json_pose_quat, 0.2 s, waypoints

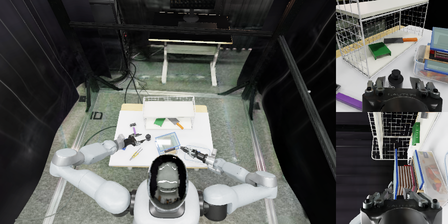R 426 -102 126, 43 90 -3, 1 -4 -100, 25. L 527 191 83, 53 -67 -51, -78 -62 0, 56. Camera -140 5 1406, 57 0 -82, 1 -100 1
{"right": {"position": [0.426, -0.102, 0.126], "rotation": [0.676, -0.703, 0.152, -0.162], "gripper": 0.025}, "left": {"position": [0.527, 0.191, 0.083], "rotation": [0.216, 0.784, -0.377, 0.444], "gripper": 0.056}}

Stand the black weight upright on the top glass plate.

{"right": {"position": [0.419, -0.121, 0.138], "rotation": [0.614, -0.759, 0.104, -0.193]}, "left": {"position": [0.532, 0.188, 0.072], "rotation": [0.211, 0.786, -0.365, 0.451], "gripper": 0.055}}
